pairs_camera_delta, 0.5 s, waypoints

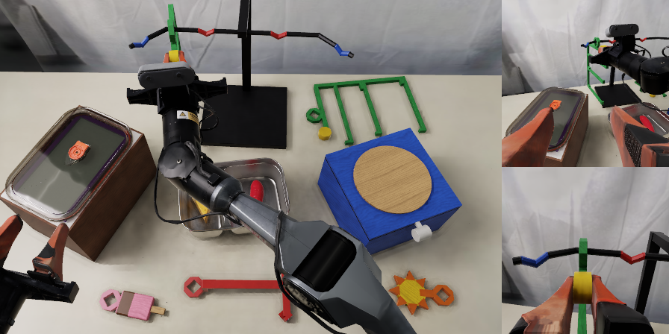R -132 -187 763, -15 -85 51, 99 -12 8, 16. L -275 81 564, 19 -75 64, 98 18 -8, 56. Camera 849, 0 -50 -86

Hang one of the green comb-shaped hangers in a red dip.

R: position x=+18 y=+1 z=-3 rotation rx=+0.5 ry=+1.6 rz=+3.7 grip=-15 | L: position x=+0 y=+0 z=+0 rotation rx=+0.2 ry=-0.7 rz=+0.1 grip=+2
